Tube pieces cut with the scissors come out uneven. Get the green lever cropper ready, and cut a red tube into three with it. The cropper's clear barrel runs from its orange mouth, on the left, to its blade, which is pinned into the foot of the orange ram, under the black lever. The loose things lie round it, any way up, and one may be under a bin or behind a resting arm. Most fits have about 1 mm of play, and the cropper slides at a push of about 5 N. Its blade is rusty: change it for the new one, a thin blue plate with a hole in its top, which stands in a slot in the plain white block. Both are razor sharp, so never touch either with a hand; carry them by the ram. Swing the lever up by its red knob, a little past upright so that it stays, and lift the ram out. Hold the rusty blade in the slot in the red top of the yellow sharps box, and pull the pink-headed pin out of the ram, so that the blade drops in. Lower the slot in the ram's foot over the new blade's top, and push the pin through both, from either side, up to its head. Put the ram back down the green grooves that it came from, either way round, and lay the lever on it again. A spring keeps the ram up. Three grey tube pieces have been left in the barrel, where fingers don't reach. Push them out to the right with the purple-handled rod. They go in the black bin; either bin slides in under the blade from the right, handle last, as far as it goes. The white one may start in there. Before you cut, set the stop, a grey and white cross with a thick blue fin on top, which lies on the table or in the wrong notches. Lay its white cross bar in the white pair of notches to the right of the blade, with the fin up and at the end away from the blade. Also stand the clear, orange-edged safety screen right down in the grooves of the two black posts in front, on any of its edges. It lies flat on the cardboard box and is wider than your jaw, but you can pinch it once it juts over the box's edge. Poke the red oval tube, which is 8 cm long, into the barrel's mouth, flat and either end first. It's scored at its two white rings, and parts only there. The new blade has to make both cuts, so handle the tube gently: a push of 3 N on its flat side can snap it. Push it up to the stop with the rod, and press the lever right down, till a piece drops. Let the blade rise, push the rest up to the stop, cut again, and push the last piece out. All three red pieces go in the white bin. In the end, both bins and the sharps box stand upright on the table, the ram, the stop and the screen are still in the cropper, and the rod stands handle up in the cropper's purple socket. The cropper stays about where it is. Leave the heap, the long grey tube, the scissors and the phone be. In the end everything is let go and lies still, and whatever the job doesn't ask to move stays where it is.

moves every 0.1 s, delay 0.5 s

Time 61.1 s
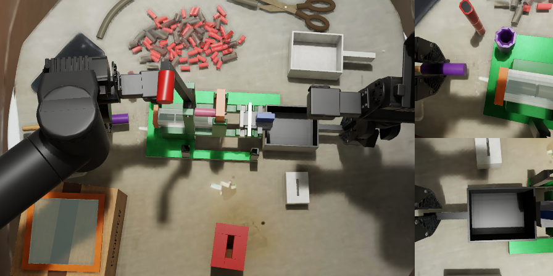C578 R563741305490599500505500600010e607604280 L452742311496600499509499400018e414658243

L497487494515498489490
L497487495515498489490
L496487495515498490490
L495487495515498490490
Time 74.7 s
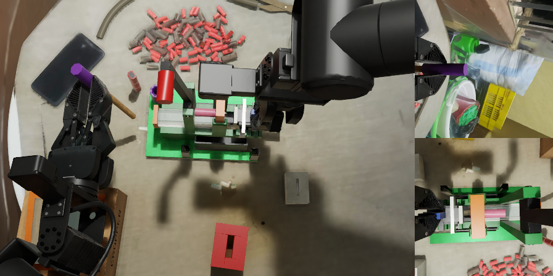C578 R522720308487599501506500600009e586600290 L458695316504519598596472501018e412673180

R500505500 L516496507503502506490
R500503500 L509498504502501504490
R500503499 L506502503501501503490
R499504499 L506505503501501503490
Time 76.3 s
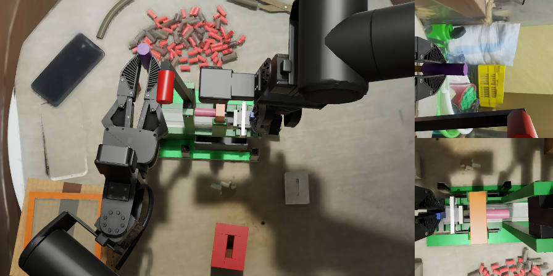C578 R522725308487599501506500600009e585603291 L477693324513506599599500487018e419679192

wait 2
R500501500500500500520 L500502500
R500500500500500500520 L500504500499500500490
R500500500500500499516 L501506500
R501500500500500499506 L501506500498500500490
R513499499 L501511500
R526497499 L500514500
R526503499 L500523499
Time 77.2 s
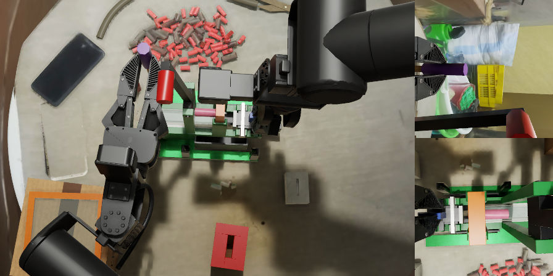C578 R522725308487599501505500600016e585603291 L478693324513506599599500487018e419679192

R516508499500500498500 L501527499
R511510498 L501528499
R509508499 L501521499
R506509499499501498500 L500513499
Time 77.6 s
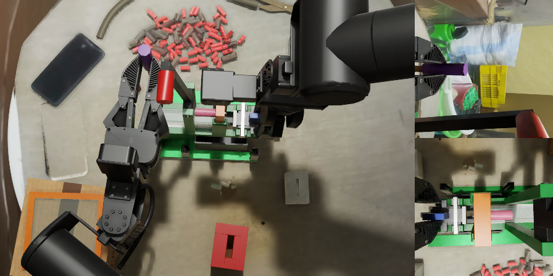C578 R525725307488599501505500600027e586603291 L478696324513507599599499487018e420680192

R503510499500501497500 L501507499
R501510499 L501505499
R500508498499500498500e497509502 L501504499
R500507500 L501504499
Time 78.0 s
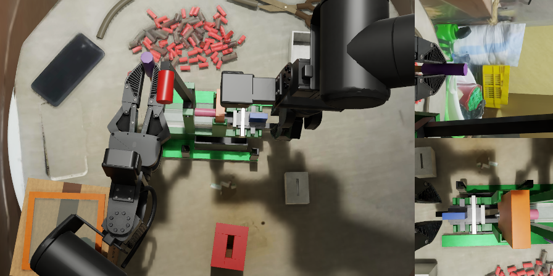C578 R531728307490599501504500600027e590604289 L478705324513507599599499487018e423681192

R499507500 L501505499
R501507500500499499500 L501505499
R501506499 L501504499
R500504499 L501503499
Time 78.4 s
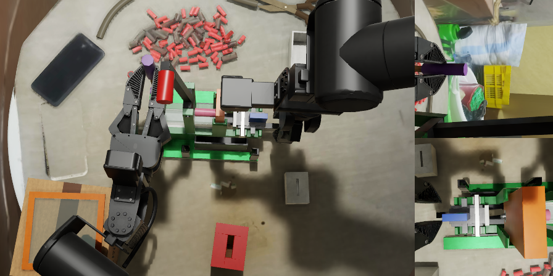C578 R532731307493600501505500600027e588605290 L478707324513507599599499487018e423681192

L501503499
L501503499
L501503499
L501503499
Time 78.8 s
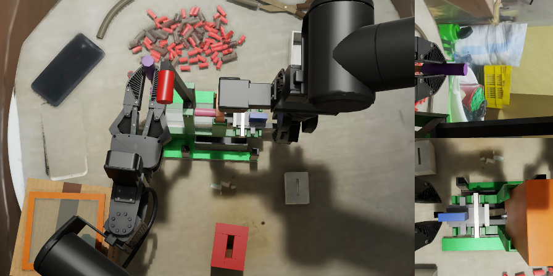C578 R532734307494600500505500600027e587608291 L478707324513507599599499487018e424681192

L501502499
L501502499
L500502499
L500502499
L501502499
L501502499
L501502499
L501502499
Re489489503 L501502499
Re479478505 L500502499
R503498503e475474504
R505498504
R504499503
hold
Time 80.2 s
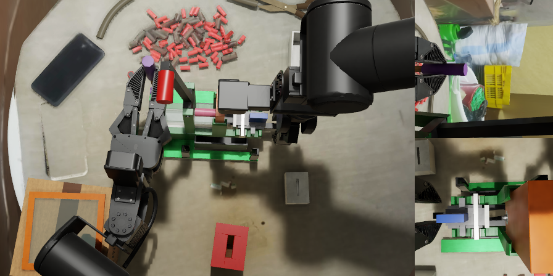C578 R532735306494600500505501600027e586608291 L478708324513507599599500487018e424681192

hold
hold
R499505500
R498511501
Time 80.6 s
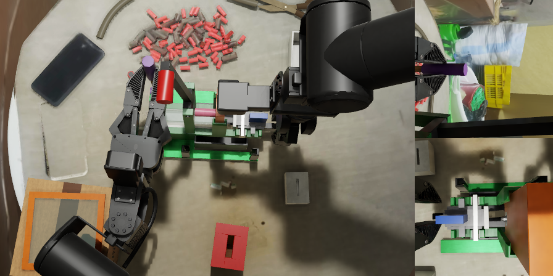C578 R532735307494600500504500600027e579601292 L478708324513507599599500487018e424681192

R498515499
R497516499
R498512499
R498508499
R499504500500500499473
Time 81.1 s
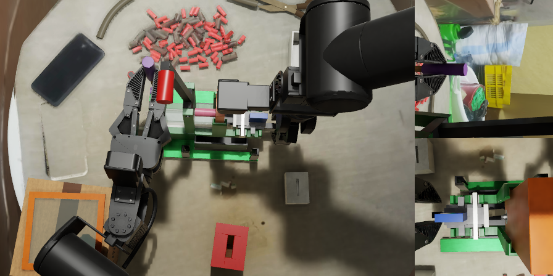C578 R532736307494600500505500600027e579602293 L478708324513508599599500487018e424681192

R499502500500500499473
R499500500500500500482
R500500499500500500491
R500500499500500500491
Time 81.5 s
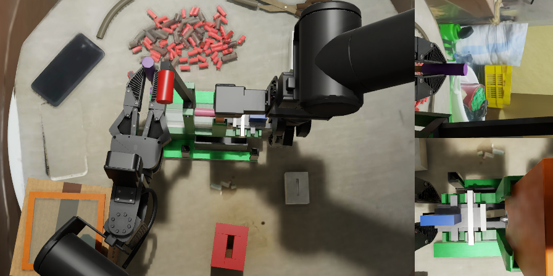C578 R531741307494600500505500600027e576605293 L478708324513508599599499487018e424681192

R500500499500500500491
R506499499
R513497499
R526497499
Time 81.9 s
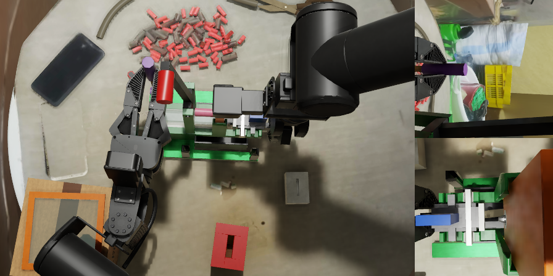C578 R531742307495600500505500600010e576606293 L478708324513508599599500487018e424681192

R533498499
R535499498
R535497497500501499491 L500500500500500500520
R536495497500501498491 L500500500500500500520
R533495498 L500499501500500500516
R532494499500501497491 L499499501500500500507
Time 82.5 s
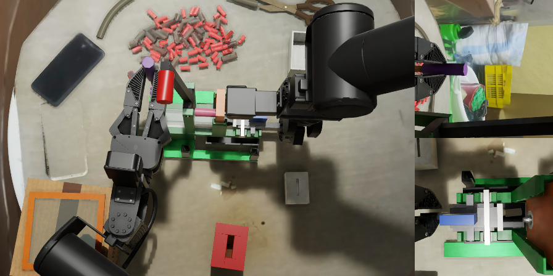C578 R538741307495600500504500600010e581605292 L478708324513508599599500487018e424681192

R535493498499501496491 L499498501
R531493498499500496491 L498497502
R519484491500498496491 L496498488499501501500
R506474482500495497491 L494499474498503501500
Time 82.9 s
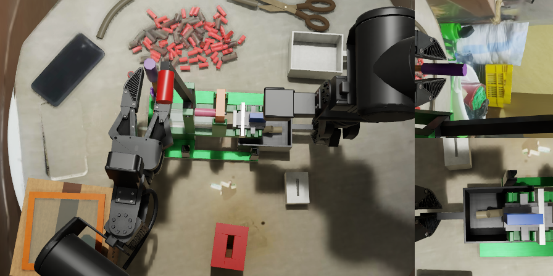C578 R552740306497600500505500600010e590602289 L478709324514508599599499486032e424681192

R501469480500494498491 L492501467497503501500
R501478488501496498491 L494499479
R494481487501495500491e510491491 L494502488496504502500
R488480479500493501491e510491491 L493506491494508503500
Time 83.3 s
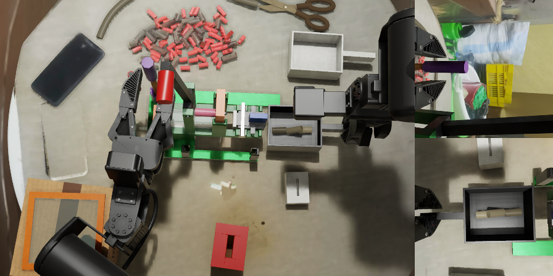C578 R565737304504600499504500600010e596597285 L478708322515509598599500485036e422680190

R483477475500492502491 L490506491493509504500
R489485486500494501491 L493502495496505503500
R483493487500497502491 L493500500497505503500
R474496484500498503491 L491505501494508503500
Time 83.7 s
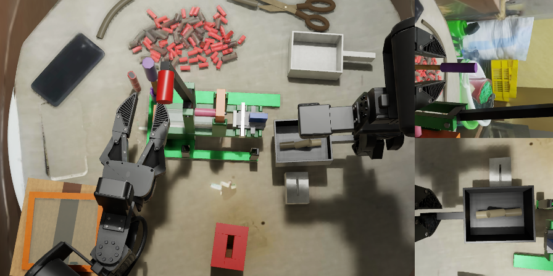C578 R565728298506600500497500600010e598590283 L477710312519514597598500481036e416676185

R468497478499497503491 L486504504494508504500
R480499486499497502491 L490499505497504503500
R480506489499501502491 L489500508497505502500
R473512490500505502491 L487504510495508503500
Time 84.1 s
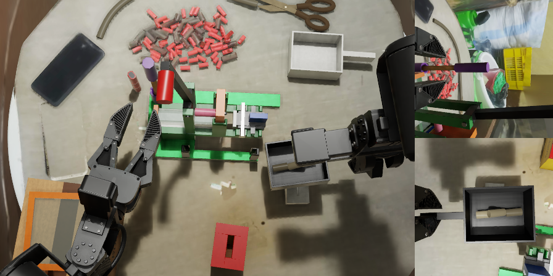C578 R560722290505600501489500599010e599587281 L474713309528524593595502470036e407671184

R467515488500506502491 L480504514495508505500
R477511491499504502491 L487500511497505503500
R478512491499504502491 L486501513497505503500
R473515492500506502491 L485505514495508503500
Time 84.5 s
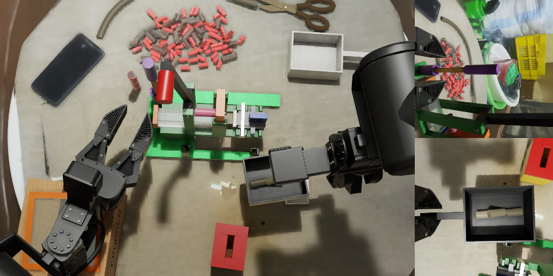C578 R550721284501600500488500599010e594589284 L472717308539534586591501459036e401666187

R471516490499506502491 L480504517495507504500
R479512491499504502491 L484500515497505503500
R487512494 L492502516499503502500
R492513496499502501491 L498506517499502502500
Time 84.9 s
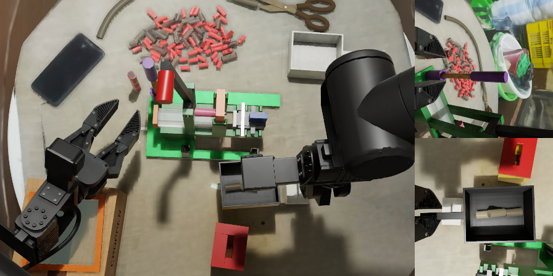C578 R540726281498600501496499600010e586595289 L467720311546543578586501449036e397662192

R494512497 L502506515499502501500
R495510498 L501503514500502501500
R495508498 L500502511
R496506499500501500491 L501501509500501501500
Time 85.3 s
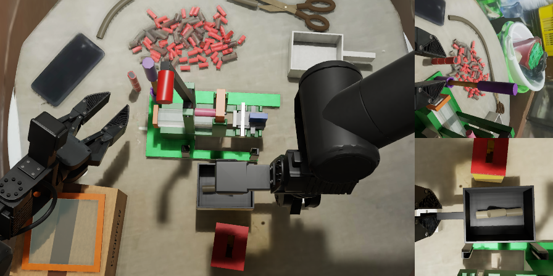C578 R531731278496600501502499600010e580601292 L462723315550549571581500442036e395661197

R497505499 L501502508
R497505498 L500501509500501501500
R496505498 L500501508
R496505499 L500500509
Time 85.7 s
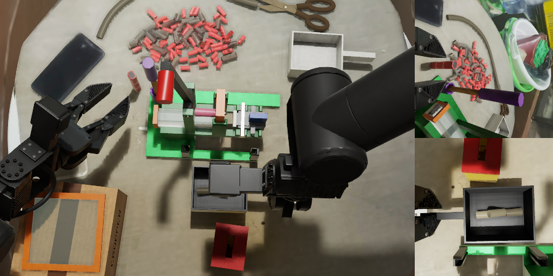C578 R529736277496600500504500600010e578605293 L462726320552551568580500440036e397663202

R498503499 L501499506
L500498504
L500497503
L500497503
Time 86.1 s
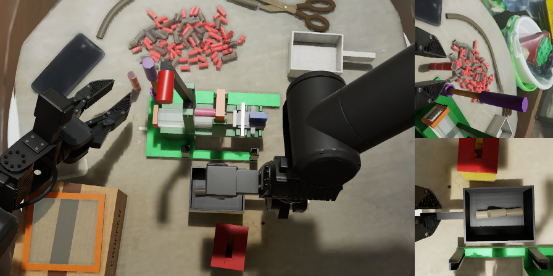C578 R528738277496600500505500600010e576607293 L463728322552553567579500438036e398664204

L500496503
L500496503
L500497503
L500497503
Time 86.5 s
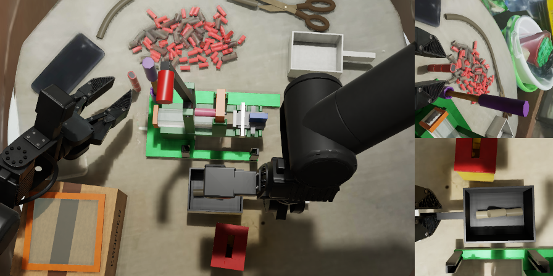C578 R527739277496600500505500600010e576608294 L463728323552553567579500438036e399665206

L500497503
L500497503
L500497503
L500497503
L500497502
L499498502
L499498501
L499499501
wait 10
L501501502499506500500
L502502505499511500500
L500502508500511500500
L501503507500512500500
L508508511500507501495
L514512516500501501495
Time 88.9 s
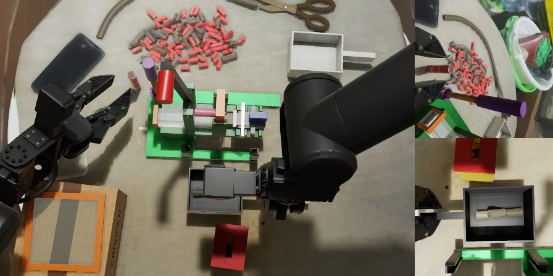C578 R527739277496600500505500600010e576608294 L463728323554553566577500437036e399664207

L515510509500500499495
L507507505500500500495
L502504502500500500495
L503501500500500500495
